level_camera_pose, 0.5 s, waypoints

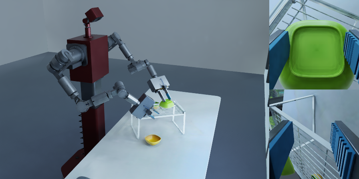R 130 747 1577, 68 64 37, -64 76 -14, 35. L 222 708 1750, 44 74 -51, -76 0 -65, 48. Camera 939, 0 34 94, 100 0 0
R532687644568564537436576486035 L555677687544574449424500435048

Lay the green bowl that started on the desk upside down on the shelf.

R517717627533593518428537442036 L555677687544574449424500435004
